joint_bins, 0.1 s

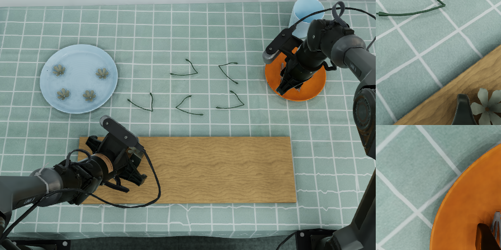R joints 4 122 -78 6 46 -53, 401 -261 16, 9 9 -99, 73 -69 0, 14. L joints -38 96 -20 0 -19 -2, 233 106 25, 48 -39 -78, -64 -77 0, 33. Camera -2 10 847, 34 -3 -94, -3 -100 2

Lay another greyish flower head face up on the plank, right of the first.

128 128 128 128 128 128 31 128 129 128 128 127 128 60
